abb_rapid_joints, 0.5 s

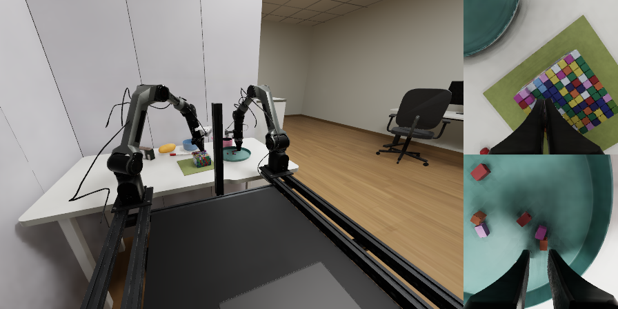R joints 4 122 -78 -2 50 -65, 382 -280 22, -4 -1 -100, 94 -34 -4, 18. L joints -38 125 -90 -16 58 87, 300 -17 86, -9 -24 -97, -88 48 -4, 0. Camera -613 165 442, 85 -34 -39, -37 -93 0
T_ROB_R: MoveAbsJ [4.3,122.2,-77.5,-2.1,50.1,-65.0], vmax, fine, tool0;
T_ROB_R: g_MoveTo 17.8;
T_ROB_L: MoveAbsJ [-38.0,124.5,-90.1,-16.5,58.2,87.5], vmax, fine, tool0;
T_ROB_L: g_MoveTo 0.0;

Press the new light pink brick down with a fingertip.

T_ROB_R: MoveAbsJ [4.5,122.6,-76.8,-2.2,47.8,-65.3], vmax, fine, tool0;
T_ROB_R: g_MoveTo 18.2;
T_ROB_L: MoveAbsJ [-38.0,124.7,-89.2,-16.6,57.6,87.8], vmax, fine, tool0;
